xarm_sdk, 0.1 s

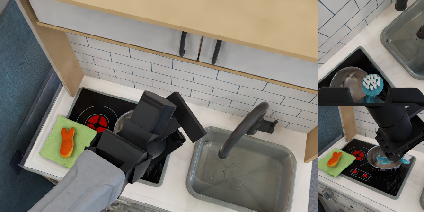R 359 -79 149, 50 -17 -85, -61 -77 -21, 15. Camera 159 -163 823, 40 12 -91, 29 -96 0
arm.set_servo_cartesian([358.7, -79.5, 148.8, -166.1, -29.3, -45.2])
arm.set_gripper_position(172)

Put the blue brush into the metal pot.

arm.set_servo_cartesian([364.0, -60.9, 164.3, -164.5, -28.0, -50.0])
arm.set_gripper_position(112)
